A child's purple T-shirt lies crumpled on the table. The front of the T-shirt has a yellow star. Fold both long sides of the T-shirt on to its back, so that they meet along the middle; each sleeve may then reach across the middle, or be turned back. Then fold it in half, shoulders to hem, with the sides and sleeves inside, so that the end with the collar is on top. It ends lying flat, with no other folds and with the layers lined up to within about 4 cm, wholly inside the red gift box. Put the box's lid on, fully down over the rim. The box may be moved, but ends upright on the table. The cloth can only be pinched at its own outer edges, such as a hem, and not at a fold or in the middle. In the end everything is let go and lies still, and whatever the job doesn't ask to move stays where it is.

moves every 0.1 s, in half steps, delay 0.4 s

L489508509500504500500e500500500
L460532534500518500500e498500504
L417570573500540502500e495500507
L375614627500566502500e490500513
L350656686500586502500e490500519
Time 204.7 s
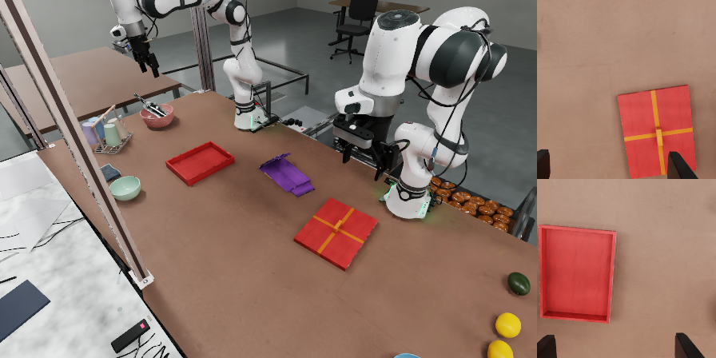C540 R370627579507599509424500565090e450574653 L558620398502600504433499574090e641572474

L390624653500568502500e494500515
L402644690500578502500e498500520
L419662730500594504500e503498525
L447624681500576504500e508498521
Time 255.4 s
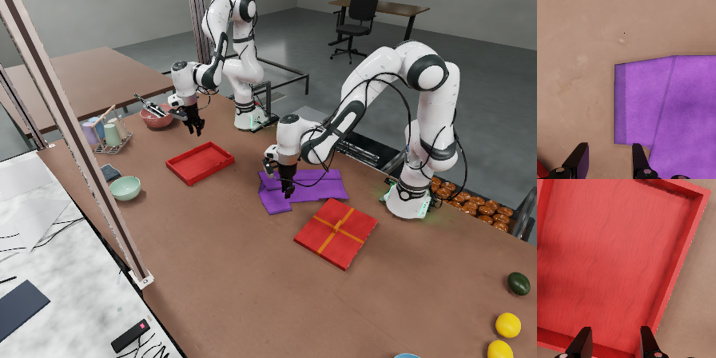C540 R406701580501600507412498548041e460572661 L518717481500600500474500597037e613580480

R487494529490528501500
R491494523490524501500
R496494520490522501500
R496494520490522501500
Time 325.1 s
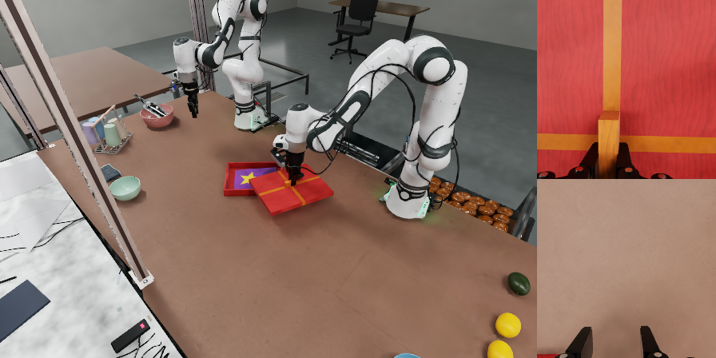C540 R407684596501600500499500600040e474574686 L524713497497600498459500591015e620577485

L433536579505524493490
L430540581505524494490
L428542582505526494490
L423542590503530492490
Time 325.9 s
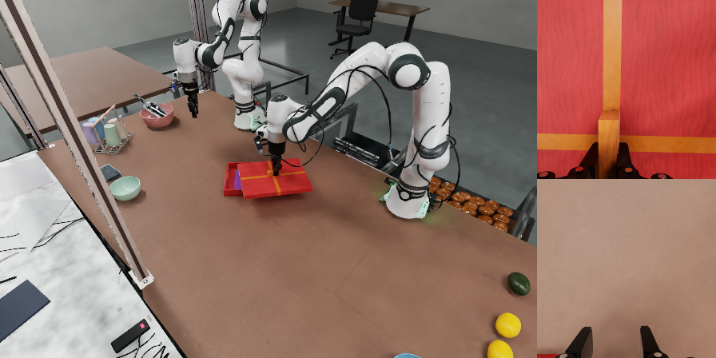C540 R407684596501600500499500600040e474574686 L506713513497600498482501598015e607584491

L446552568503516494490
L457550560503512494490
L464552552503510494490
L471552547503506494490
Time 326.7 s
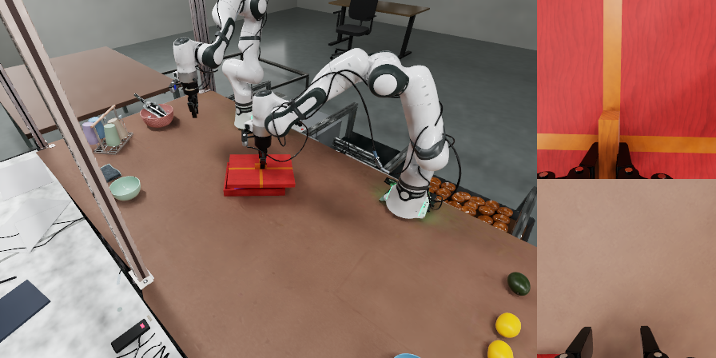C540 R407684596501600500499500600040e474574686 L492714526497600499497501600015e596593496

L481552542501504494490
L486550539503504494490
L490550533503504494490
L495548530503502494490
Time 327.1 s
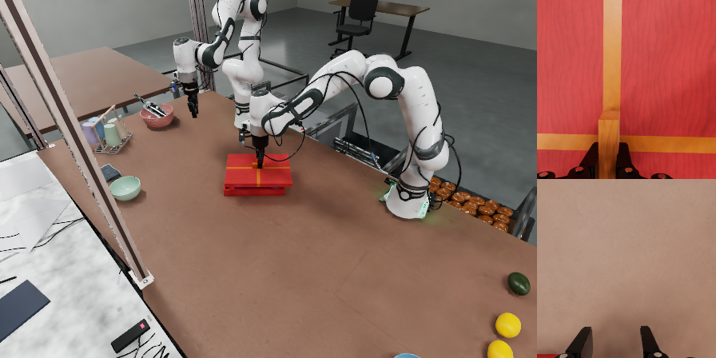C540 R407684596501600500499500600040e474574686 L490714528497600499497501600015e594595497

L497546528503502494490
L499546528503502494490
L499546528503502494490
L499544526501502494490
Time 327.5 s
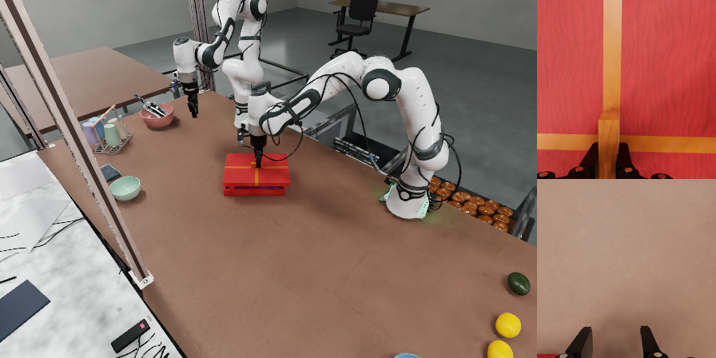C540 R407684596501600500499500600040e474574686 L488715530497600499498501600015e593596498

L498538518
L499526510
L500510502
hold
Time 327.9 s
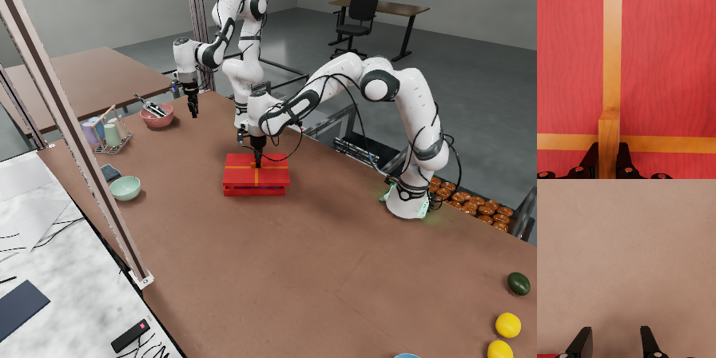C540 R407684596501600500499500600040e474574686 L488717531498600499499501600015e591598499

L504490498
L506490499
L506492497
L508494497
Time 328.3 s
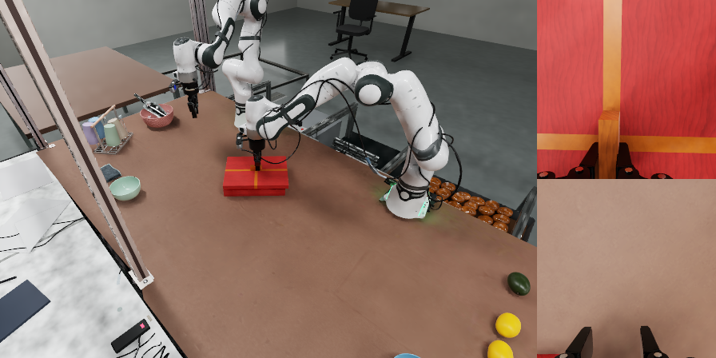C540 R407684596501600500499500600040e474574686 L487722533500600499500501600015e588601500

L508494497
L508496497
L508498497
L508500497
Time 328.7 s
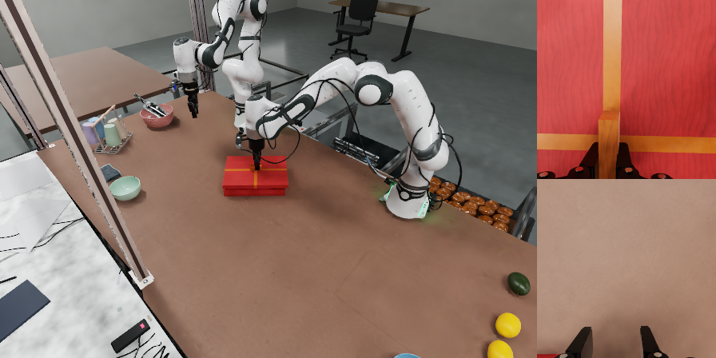C540 R407684596501600500499500600040e474574686 L487722533500600499500501600015e588602500

L506502499
hold
hold
hold
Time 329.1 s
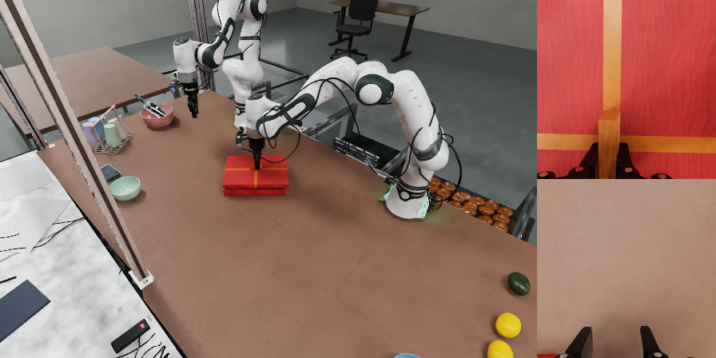C540 R407684596501600500499500600040e474574686 L487721533500600499499501600015e589601500

L496500500
L496500500
L496500502
L496500502
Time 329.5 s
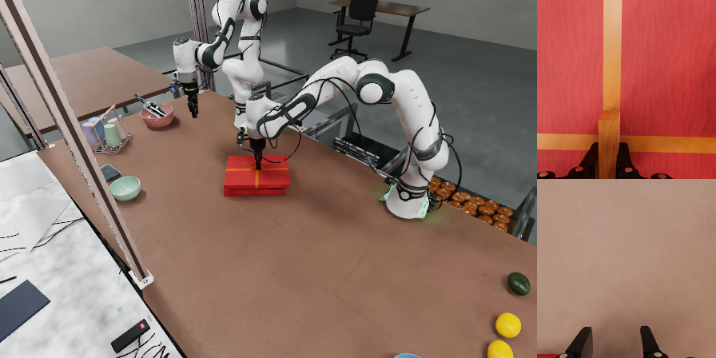C540 R407684596501600500499500600040e474574686 L488721533501600500499500600015e589600500

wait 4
L500504498504500502490
L500508496506500505490
L501512494509500505490
L505514491509502505490
L505516491507502505490
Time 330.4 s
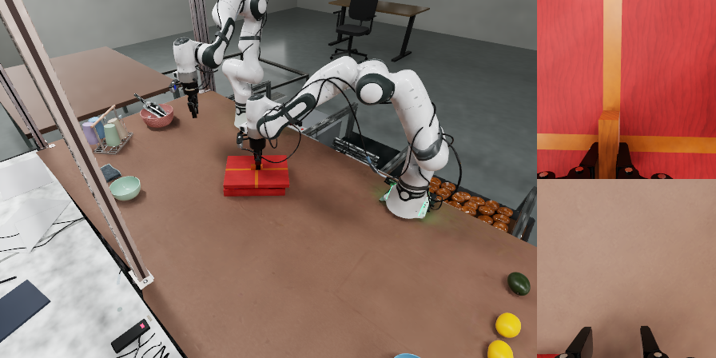C540 R407684596501600500499500600040e474574686 L488721533500600500499500600015e589600500

L505518491506504503490
L500516500504506500490
L495512506504506498490
L486508515504506498490
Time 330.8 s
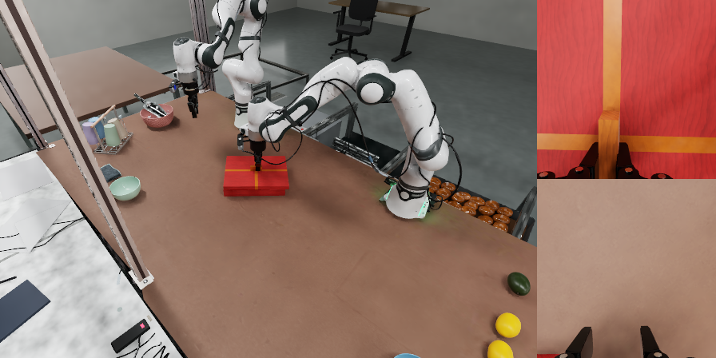C540 R407684596501600500499500600040e474574686 L487723533497600503497497600015e590600499

L477508522504506498490
L475512523502506500490
L473514525502506498490
L475520523502506498490
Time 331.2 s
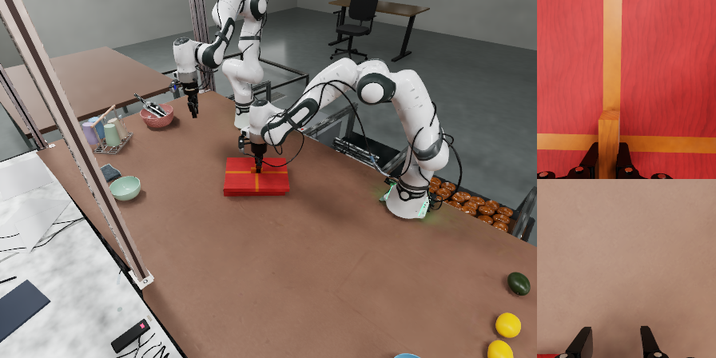C540 R407684596501600500499500600040e474574686 L488725532496600504496496600015e590600499

L477522522
L480524518500504496490
L482524516498504496490
L482522516497504494490
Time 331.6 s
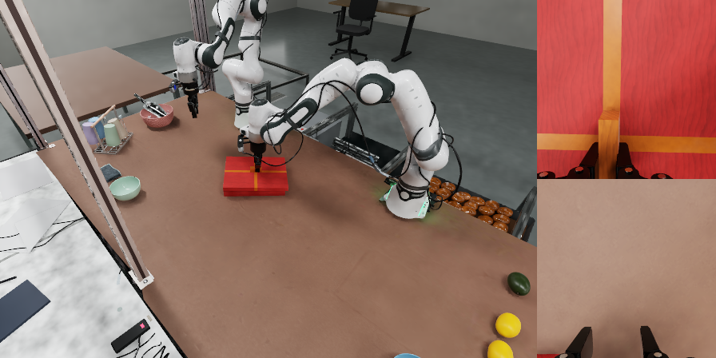C540 R407684596501600500499500600040e474574686 L486725534495600504497496600015e589601500

L482522516495504491490
L482522514493504491490
L481522512491504493490
L481520510493502495490
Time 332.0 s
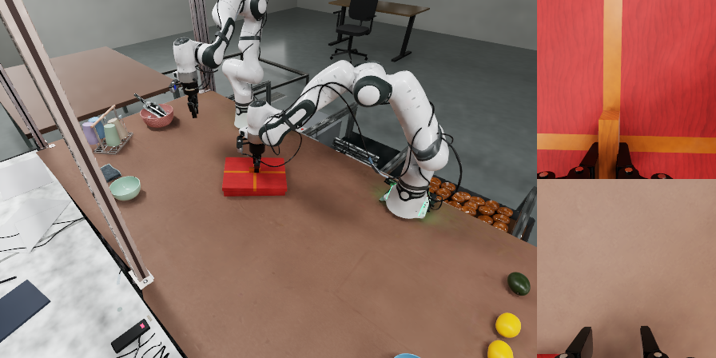C540 R407684596501600500499500600040e474574686 L485727535496600504497496600015e587603500

L483516508494502497490
L485514506494502497490
L485510504
L486510502
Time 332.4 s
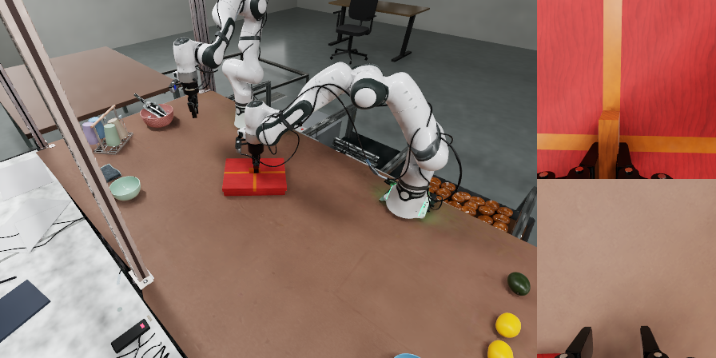C540 R407684596501600500499500600040e474574686 L485728536499600503498497600015e586605501

L486510502
L488506503
L492504501
L496500502
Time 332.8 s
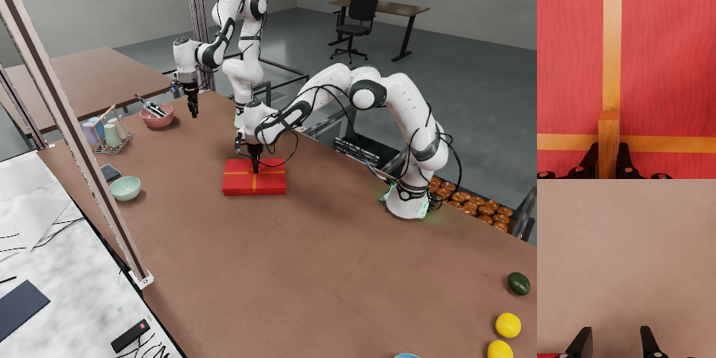C540 R407684596501600500499500600040e474574686 L485729537500600501498499600015e585607502

hold
hold
hold
L500500500502500502530
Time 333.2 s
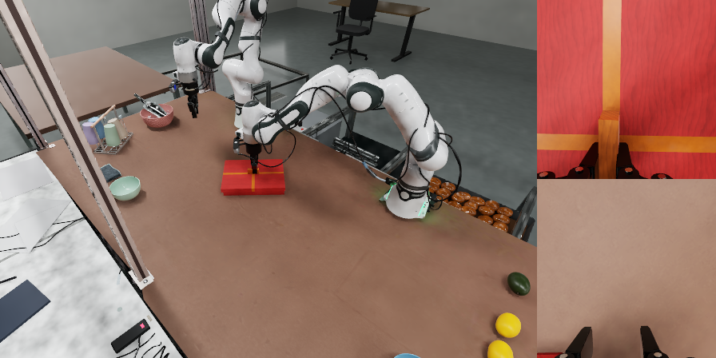C540 R407684596501600500499500600040e474574686 L483730537501600500499500600015e584609503

L500500500502500502530
L500500500502500502530
L502502496500500500519
L507502495500500498505
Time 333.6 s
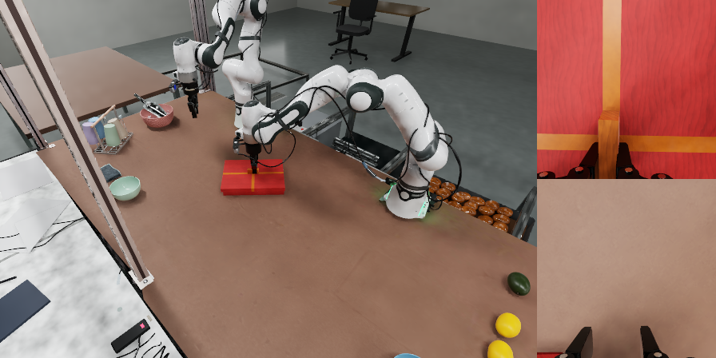C540 R407684596501600500499500600040e474574686 L483730537501600499499501600015e584609503

L507502495
L506502497
L506502497
L506502499
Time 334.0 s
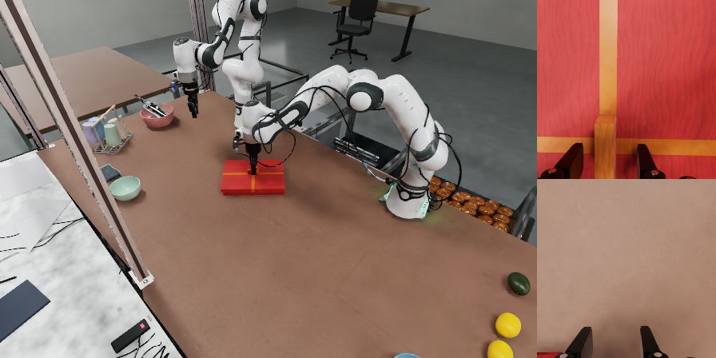C540 R407684596501600500499500600040e474574686 L482730538500600500499500600046e584609503

L506502499
L504500498
hold
L502486500
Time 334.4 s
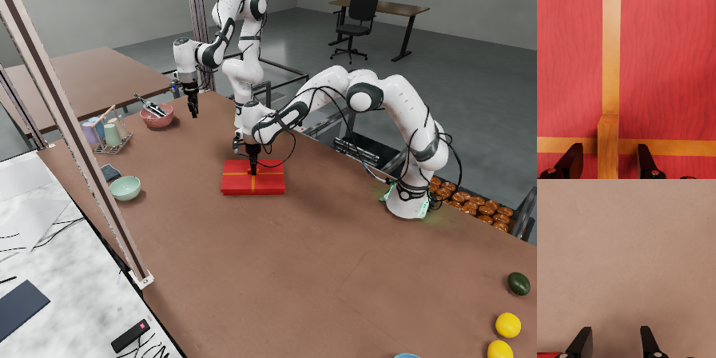C540 R407684596501600500499500600040e474574686 L482730537500600500499500600046e583609503

L502474500
L502434500
L502396498
L502358498
L502334498
L504346500
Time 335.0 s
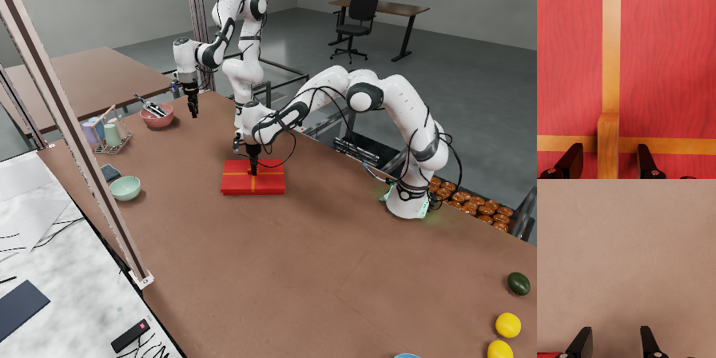C540 R407684596501600500499500600040e474574686 L483730537500600500499500600046e584608503

L504368500
L504420502
L502462502
L500490504
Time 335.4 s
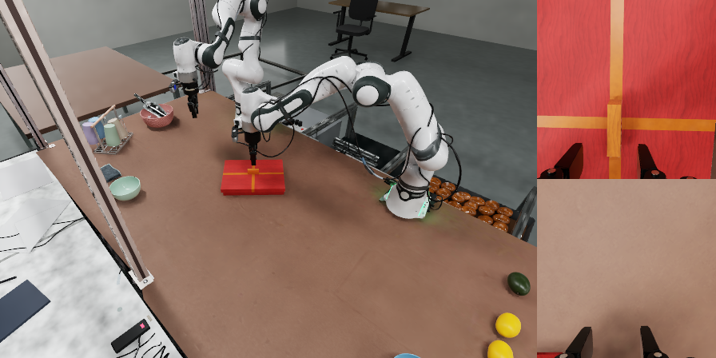C540 R407684596501600500499500600040e474574686 L483712537500600500499500600046e588602501

L500500504
L499500506
L497500506
L497500506
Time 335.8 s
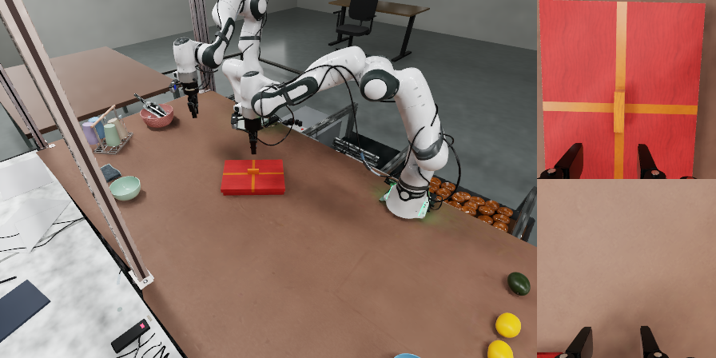C540 R407684596501600500499500600040e474574686 L483698536500600500498500600046e592597500

L497500506
L497500506
L497500506
L497500506
L498500504
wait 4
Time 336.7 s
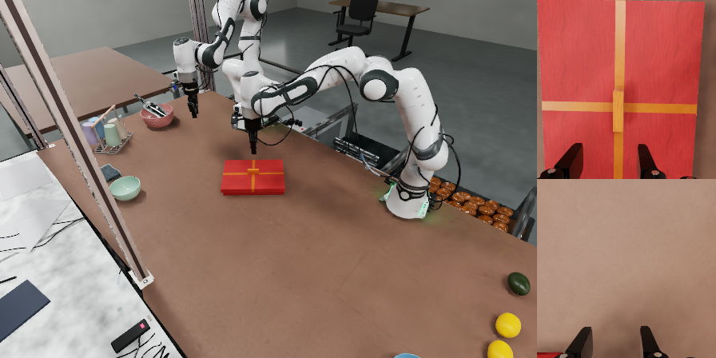C540 R407684596501600500499500600040e474574686 L483699537500600499499501600046e592598500

hold
hold
hold
hold
hold
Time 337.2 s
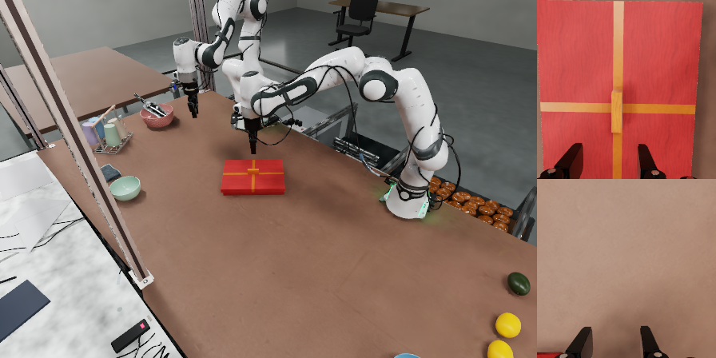C540 R407684596501600500499500600040e474574686 L483699537500600500499500600046e592598500

hold
hold
hold
hold
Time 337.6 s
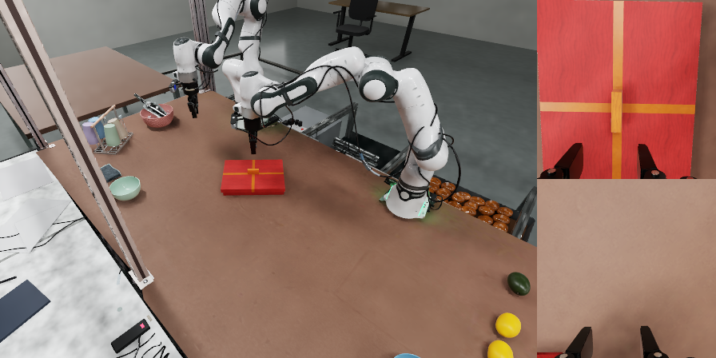C540 R407684596501600500499500600040e474574686 L483699537501600500499500600046e592598500

hold
hold
hold
hold
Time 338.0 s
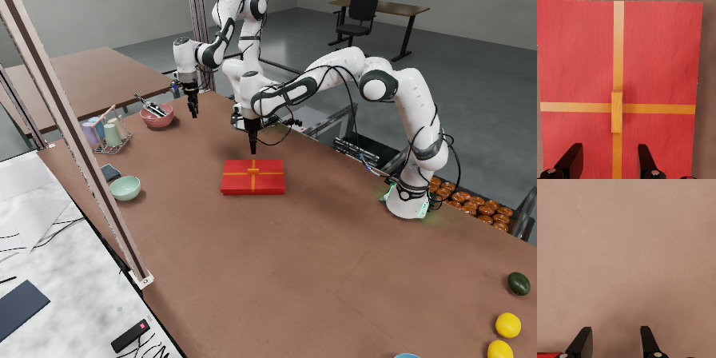C540 R407684596501600500499500600040e474574686 L483699537500600500499500600046e592598500

done
